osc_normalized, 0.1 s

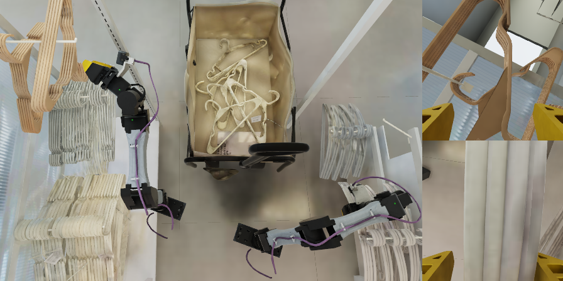R 224 -524 492, -5 -2 -100, 48 -87 -1, 56. L 320 502 860, 28 90 33, 45 18 -88, 61. Camera -2 -2 1658, 26 9 -96, 34 -94 1

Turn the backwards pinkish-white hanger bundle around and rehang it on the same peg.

[0.008, 0.012, 0.068, -0.015, -0.005, -0.013, -0.21, 0.029, 0.078, 0.026, 0.000, 0.000, 0.000, -0.29]
